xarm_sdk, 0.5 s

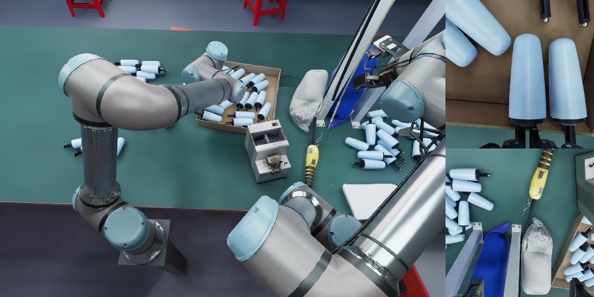R 378 -379 429, 48 0 -88, -2 100 -1, 88. L 602 160 77, 3 27 -96, -100 8 -1, 10. Camera -169 36 988, 50 1 -86, 4 -100 0
right.set_servo_cartesian([377.6, -379.3, 429.3, -179.1, 28.7, -178.6])
right.set_gripper_position(850)
left.set_servo_cartesian([601.7, 160.1, 77.1, -179.5, 15.6, -94.2])
left.set_gripper_position(93)

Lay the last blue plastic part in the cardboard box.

left.set_servo_cartesian([600.7, 160.7, 73.0, -179.8, 15.6, -94.3])
left.set_gripper_position(238)
